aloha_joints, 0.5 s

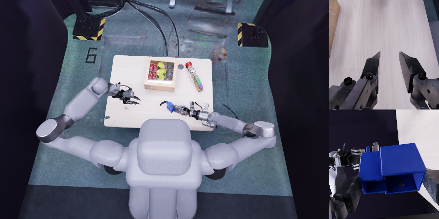R joints -12 32 -75 90 129 -15 -48, 374 -36 118, 25 97 -6, 1 -7 -100, 74. L joints 3 -21 45 -96 -36 3 62, 396 186 152, -3 -70 -71, -100 5 0, 26. Camera -40 0 1374, 30 1 -95, 4 -100 0
[0.060, -0.368, 0.789, -1.679, -0.626, 0.050, 1.086, 0.29, -0.202, 0.553, -1.310, 1.563, 2.246, -0.265, -0.830, 0.84]

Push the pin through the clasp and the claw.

[0.014, -0.461, 0.804, -1.412, -0.533, -0.193, 1.328, 0.29, -0.202, 0.553, -1.310, 1.563, 2.246, -0.265, -0.830, 0.38]
